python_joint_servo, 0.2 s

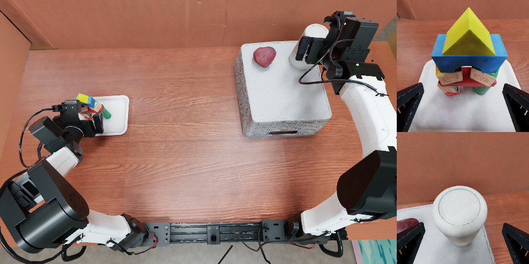R joints -7 106 91 -17 0 0, 542 -329 252, 84 -12 -54, -14 -99 1, 100. L joints 38 102 46 20 29 23, 400 454 95, 86 4 -51, 2 -100 -6, 100. Camera 68 37 784, 35 2 -94, -2 -100 -3
right.servo_j([-0.122, 1.848, 1.580, -0.300, 0.000, -0.006])
right.gripper.move(0.100)
left.servo_j([0.660, 1.778, 0.808, 0.350, 0.511, 0.409])
left.gripper.move(0.100)

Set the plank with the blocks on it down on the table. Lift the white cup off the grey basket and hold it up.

right.servo_j([-0.122, 1.918, 1.637, -0.277, -0.021, -0.006])
left.servo_j([0.627, 1.839, 0.841, 0.389, 0.487, 0.371])
